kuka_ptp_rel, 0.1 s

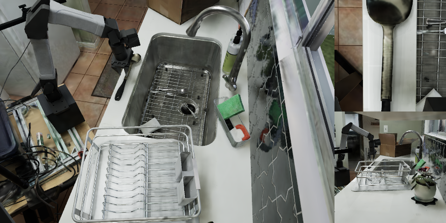R joints -19 103 74 -55 -16 -63, 316 -101 316, 20 22 -96, 70 -71 -2, 29. Camera 36 -862 1093, 34 48 -81, 82 -57 0

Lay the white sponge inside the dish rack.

PTP_REL {A1 -0.37, A2 0.18, A3 0.23, A4 0.04, A5 0.16, A6 0.18}
GRIP(32.1)
